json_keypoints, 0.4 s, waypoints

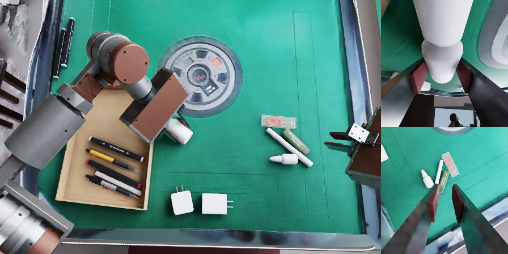R 481 -270 120, 25 43 -87, 86 -50 0, 18. L 517 76 30, -30 -40 -86, 81 -59 0, 39. Camera 350 26 763, 24 3 -97, 2 -100 -2
{"right": {"points": [450.5, -322.1, 224.0, 464.3, -260.4, 120.2, 497.5, -279.8, 120.2]}, "left": {"points": [553.4, 125.0, 134.0, 541.3, 59.1, 30.2, 493.7, 93.8, 30.5]}}

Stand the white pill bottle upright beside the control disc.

{"right": {"points": [450.3, -319.4, 224.2, 463.9, -257.7, 120.4, 496.7, -276.8, 120.3]}, "left": {"points": [555.5, 99.6, 170.6, 551.6, 65.3, 55.3, 536.9, 78.7, 53.5]}}
